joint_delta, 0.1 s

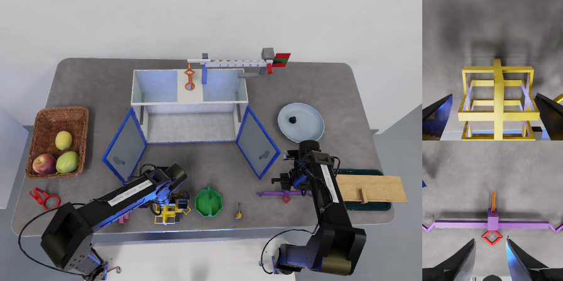R joints -11 85 61 -64 -1 -11, 244 -350 88, -2 0 -100, -1 -100 0, 31. L joints -46 98 64 -56 -2 -45, 203 91 53, -2 2 -100, -3 -100 -1, 84. Camera 7 -18 1002, 42 -6 -91, -3 -100 5

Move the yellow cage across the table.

R500500500500500500501 L500508490522503506501
